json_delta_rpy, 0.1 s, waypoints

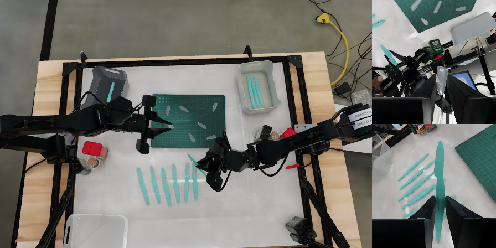R -67 -43 89, 0 82 -57, 86 -29 -43, 10. L 49 59 190, -1 -89 -45, 92 -18 35, 12. Camera -168 15 1017, 26 -2 -97, -4 -100 1

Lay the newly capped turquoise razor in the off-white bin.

{"right": {"position": {"x": 27.7, "y": 5.2, "z": 5.3}, "rotation": {"roll": 11.1, "pitch": -13.1, "yaw": 5.6}, "grip": 0.00}, "left": {"position": {"x": -25.0, "y": -7.0, "z": 21.4}, "rotation": {"roll": -12.9, "pitch": 6.4, "yaw": 1.7}, "grip": 0.00}}
